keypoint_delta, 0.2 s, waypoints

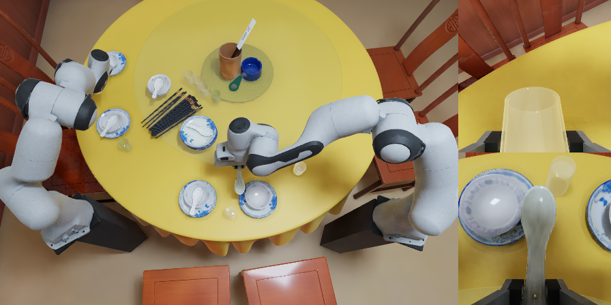R 29 1132 414, 1 99 -15, -100 0 -7, 17. L -679 1210 853, -46 89 2, 36 16 92, 47. Camera 1264, -1 92 39, 100 1 0

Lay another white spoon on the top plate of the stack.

R491487510476502505503501519 L490482521540517453540511478
